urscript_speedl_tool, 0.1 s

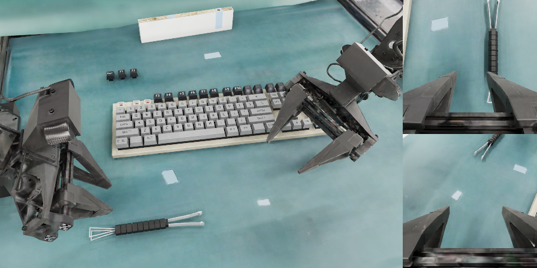R 135 418 347, -75 41 -52, -63 -20 75, 61. L -131 433 274, 66 74 13, 20 0 -98, 33. Camera 487, 1 74 67, 100 -1 0

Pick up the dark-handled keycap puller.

speedl(in_tool([0.000, 0.000, 0.000, 0.00, 0.00, 0.00]), a=5) # right
rq_move(0) # right
speedl(in_tool([-0.019, 0.035, -0.010, -0.02, -0.06, 0.06]), a=5) # left
rq_move(120) # left
